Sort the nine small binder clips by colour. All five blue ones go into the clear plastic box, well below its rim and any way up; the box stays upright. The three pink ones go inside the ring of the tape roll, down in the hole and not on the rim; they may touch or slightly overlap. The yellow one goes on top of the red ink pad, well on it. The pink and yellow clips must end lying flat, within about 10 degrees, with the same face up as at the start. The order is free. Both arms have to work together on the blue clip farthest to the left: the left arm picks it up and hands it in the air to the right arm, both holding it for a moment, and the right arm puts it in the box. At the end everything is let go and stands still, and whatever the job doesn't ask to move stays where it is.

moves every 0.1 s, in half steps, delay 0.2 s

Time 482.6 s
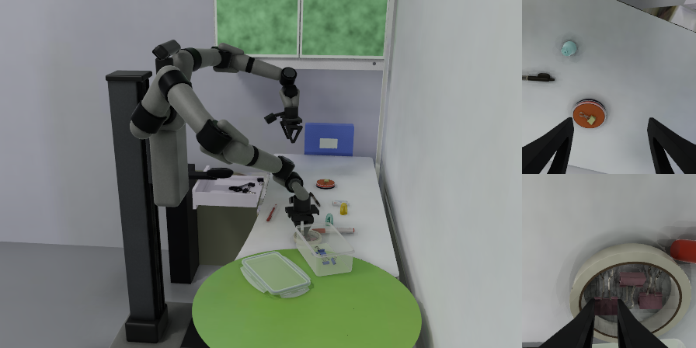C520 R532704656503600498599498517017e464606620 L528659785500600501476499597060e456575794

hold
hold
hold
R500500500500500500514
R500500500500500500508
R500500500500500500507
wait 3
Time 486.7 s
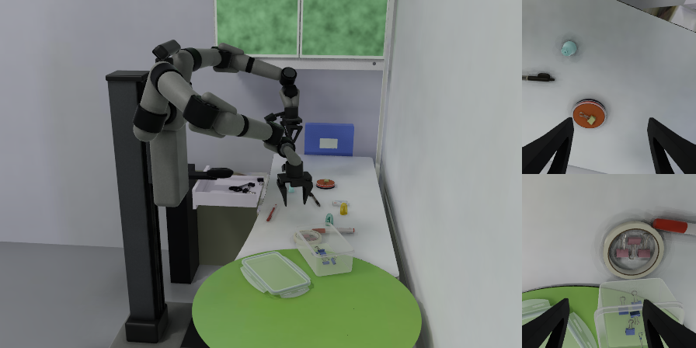C520 R525675658503600498598497517059e456587613 L528659785500600501476499597060e456575794

done
